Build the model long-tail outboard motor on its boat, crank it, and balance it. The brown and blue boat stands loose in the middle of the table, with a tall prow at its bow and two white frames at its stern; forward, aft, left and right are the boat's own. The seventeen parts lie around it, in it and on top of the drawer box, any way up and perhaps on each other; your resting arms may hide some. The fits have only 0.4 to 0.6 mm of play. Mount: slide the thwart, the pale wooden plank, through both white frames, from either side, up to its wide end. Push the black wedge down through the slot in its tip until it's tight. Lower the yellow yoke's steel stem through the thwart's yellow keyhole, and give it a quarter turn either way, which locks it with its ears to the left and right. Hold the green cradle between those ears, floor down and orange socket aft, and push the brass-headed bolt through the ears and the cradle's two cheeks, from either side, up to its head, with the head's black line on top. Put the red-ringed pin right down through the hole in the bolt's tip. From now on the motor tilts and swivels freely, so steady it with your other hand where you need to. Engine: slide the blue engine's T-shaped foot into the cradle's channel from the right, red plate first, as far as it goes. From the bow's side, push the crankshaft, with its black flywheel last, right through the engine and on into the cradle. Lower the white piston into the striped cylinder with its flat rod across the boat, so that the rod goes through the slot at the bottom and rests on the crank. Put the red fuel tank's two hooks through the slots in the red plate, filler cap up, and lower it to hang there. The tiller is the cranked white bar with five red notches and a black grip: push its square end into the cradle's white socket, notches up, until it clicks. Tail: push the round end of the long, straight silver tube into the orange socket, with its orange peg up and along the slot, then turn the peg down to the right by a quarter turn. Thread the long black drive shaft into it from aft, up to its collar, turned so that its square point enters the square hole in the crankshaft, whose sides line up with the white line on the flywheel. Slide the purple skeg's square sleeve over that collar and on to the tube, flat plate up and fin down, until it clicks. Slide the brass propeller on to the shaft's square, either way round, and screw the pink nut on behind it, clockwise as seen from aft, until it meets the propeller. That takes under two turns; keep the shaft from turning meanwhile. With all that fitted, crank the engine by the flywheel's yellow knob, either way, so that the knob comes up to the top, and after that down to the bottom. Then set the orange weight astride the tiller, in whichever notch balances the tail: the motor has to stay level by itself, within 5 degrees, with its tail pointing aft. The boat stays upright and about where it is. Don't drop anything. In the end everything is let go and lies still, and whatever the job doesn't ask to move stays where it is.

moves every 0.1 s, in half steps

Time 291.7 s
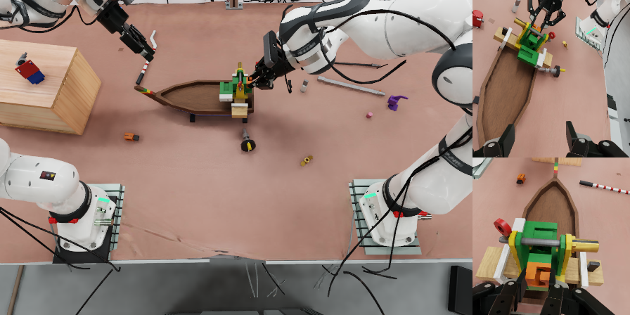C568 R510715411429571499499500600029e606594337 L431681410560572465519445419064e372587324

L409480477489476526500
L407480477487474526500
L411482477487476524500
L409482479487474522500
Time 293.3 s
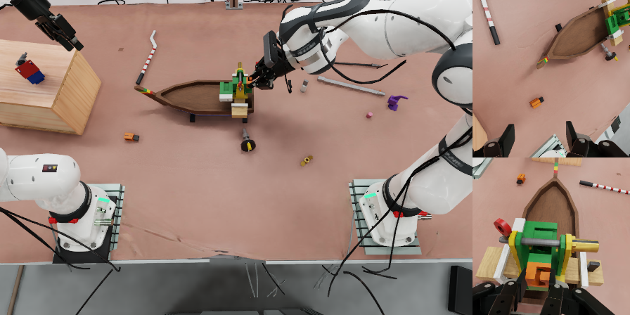C568 R510715411429571499499500600029e606594337 L374673410540588475579453462064e366585313

L412482491487466516500
L420484491488470514500
L418486493487468516500
L414488495485466515500
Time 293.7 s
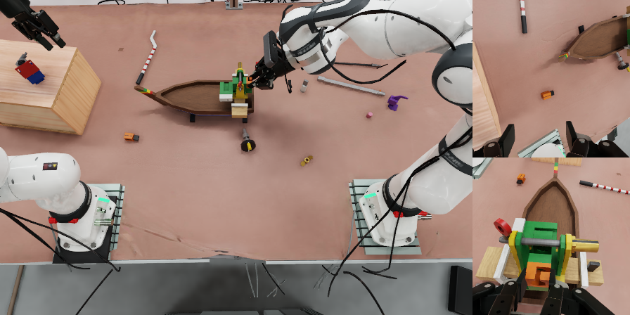C568 R510715411429571499499500600029e606594337 L361671410537590477588458478064e365585312

L426490497488470514500
L422492499486466513500
L416494501484462513500
L434498502486470512500
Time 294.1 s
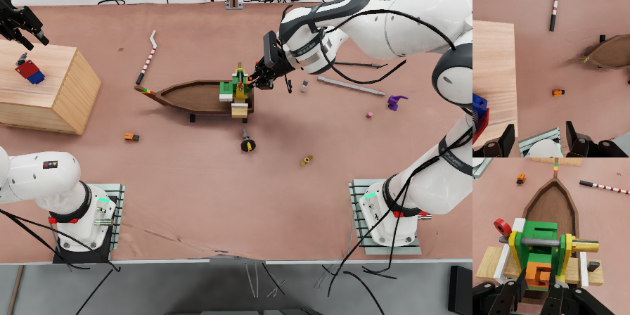C568 R510715411429571499499501600029e606594337 L350669409534592479593464495064e364585313

L430500504484466511500
L424500505482462513500
L420500505481456517500
L418502505481454517500
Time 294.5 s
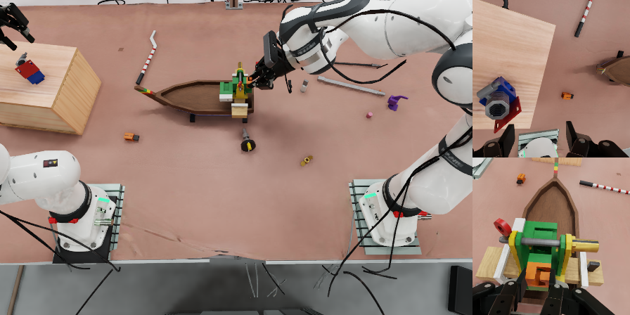C568 R510715411429571499499501600029e606594337 L339669410531593479595472515064e362585316

L426504503483452517500
L434506504483452519500
L446508502485450519500
L454510504487450522500
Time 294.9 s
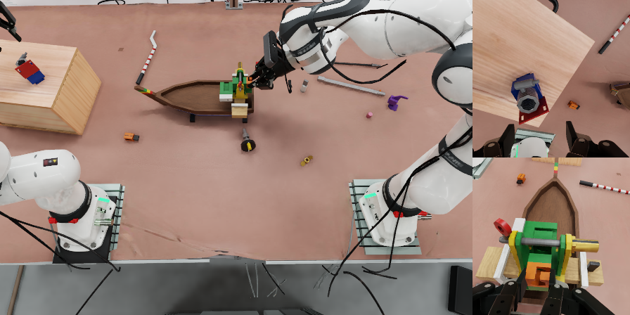C568 R510715411429571499499501600029e606594337 L328669410526594479590484541064e361586318

L464514505489450522500
L470516505491452522500
L482526501493464518500
L490534496496476512500
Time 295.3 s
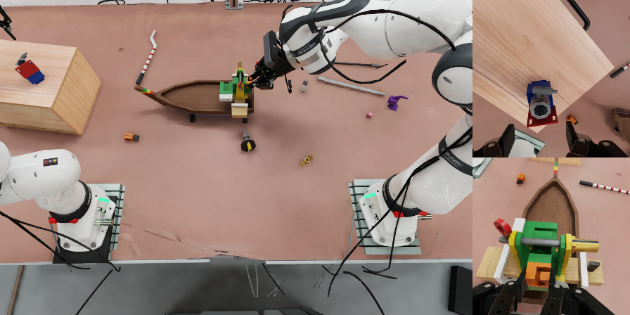C568 R510715411429571499499501600029e606594337 L323669411521596481578496562064e361586318

L500538492496486506500
L504538490498490504500
L504536490498492504500
L504534490498494504500
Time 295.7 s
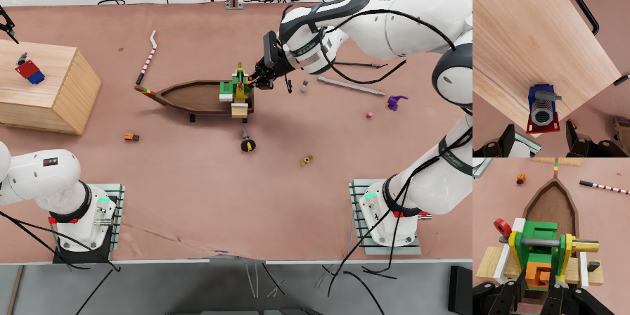C568 R510715411429571499499501600029e606594337 L323673410520596481574498568064e361586318

L506532490498494504500
L506528490500496504500
L506522492
L508516492
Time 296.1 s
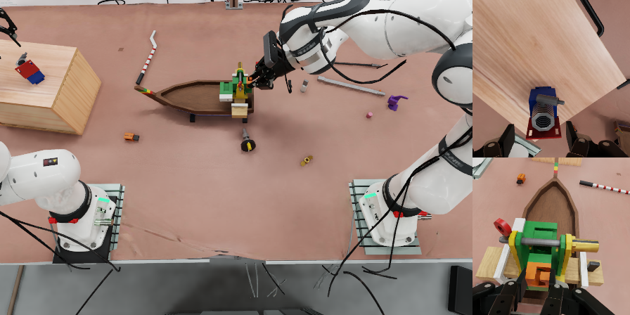C568 R510715411429571499499501600029e606594337 L323676410519596481572500569064e361586318

L508512492
L508510492
L508510492
L506508492
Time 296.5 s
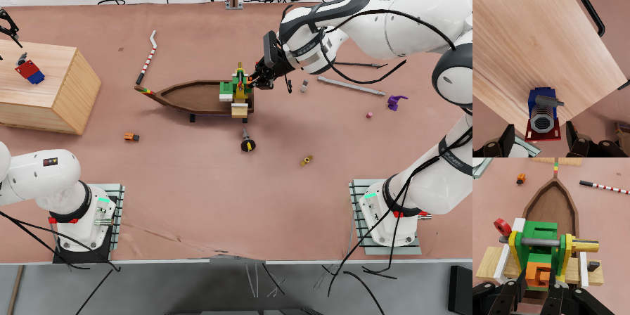C568 R510715411429571499499501600029e606594337 L323677410518596481572500569064e361586318

L504504492
L502498492
L500494494
L500494494
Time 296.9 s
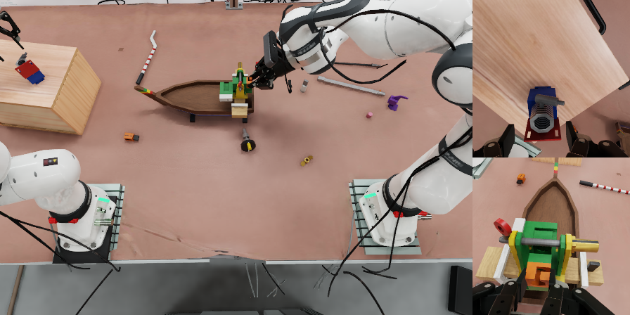C568 R510715411429571499499501600029e606594337 L324678410518596481572500569064e361586317

L500496498
hold
hold
L500504502
L498504502
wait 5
L502510500
L504522498
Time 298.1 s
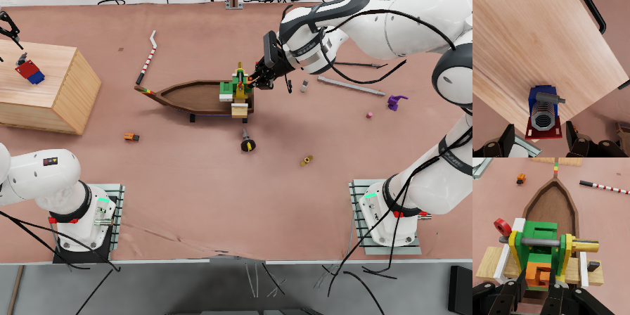C568 R510715411429571499499500600029e606594337 L324678409518597482572500570064e362586316

L506528496498498500500
L508532496
L510530496
L508530496
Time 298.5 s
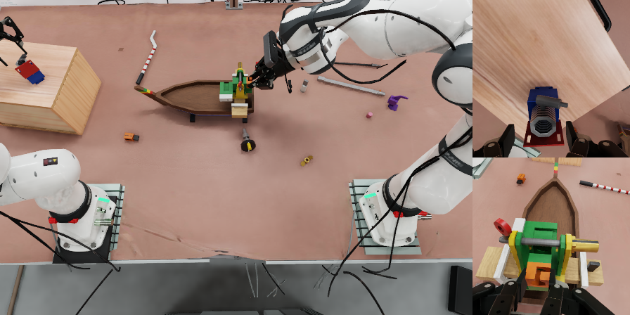C568 R510715411429571499499500600029e606594337 L324682408518597481571500570064e362586316

L508528498
L508528498
L508520498
L508518500
